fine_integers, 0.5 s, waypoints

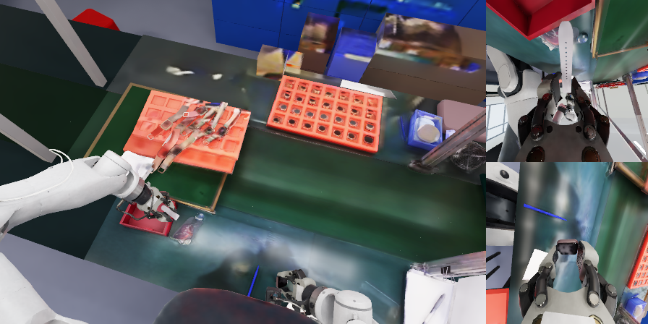R 254 -101 147, 18 55 -82, 92 20 34, 36. L 345 296 143, -9 -57 -81, 96 -28 9, 16. Camera 196 6 1010, 41 12 -90, 29 -96 0
25387,-10073,14675,-16630,-22834,-8543,3616,34512,29643,14306,21343,15569,-5996,1630

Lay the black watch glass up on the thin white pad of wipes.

22795,-19982,6705,-17506,-27363,-897,0,34028,37572,9866,22058,18520,-3761,0
